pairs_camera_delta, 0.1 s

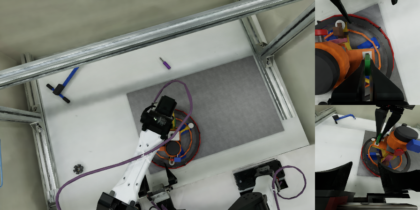R -11 254 840, -34 -89 31, 93 -37 -4, 85. L 0 145 824, 2 25 97, -100 -4 3, 8. Camera 956, 0 -19 -98

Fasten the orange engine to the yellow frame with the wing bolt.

R: position x=+0 y=+0 z=+0 rotation rx=+0.0 ry=+0.1 rz=+0.0 grip=+1 | L: position x=-1 y=-1 z=+1 rotation rx=+0.0 ry=-1.6 rz=-8.9 grip=-8
